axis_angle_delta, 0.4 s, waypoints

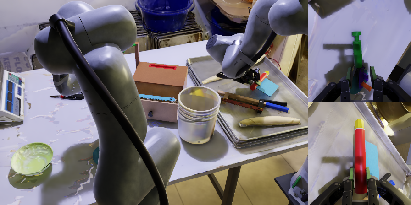R 535 -382 77, -7 -70 -71, -63 -52 57, 27. L 426 299 78, -36 -25 -90, -73 -52 44, 42. Camera -482 407 966, 74 -22 -64, -29 -96 -1

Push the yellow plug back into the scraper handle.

right position: 1.7 -1.3 -1.2; rotation: -0.95 -0.06 0.30 4.6; gripper: 0.0
left position: 0.0 0.1 0.0; rotation: -0.43 0.90 0.00 0.2; gripper: 4.2
